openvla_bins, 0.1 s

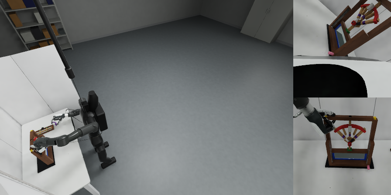R -1160 334 1809, -2 87 -49, -67 -37 -64, 44, tips -61 120 175, -55 187 167, -41 122 106, -58 127 97, -85 124 93. L -1122 483 1402, -96 -16 21, 2 74 67, 17, tips -6 134 183, -6 171 179, 5 124 115, 24 130 113, 45 130 116. Camera 1692, 0 -70 -72

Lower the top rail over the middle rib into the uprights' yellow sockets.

128 128 128 128 128 128 133 128 128 128 128 128 128 128 128 128 128 128 128 128 128 128 128 128 129 128 128 128 0 128 128 128 128 128 128 128 128 128 128 128 128 128 128 128
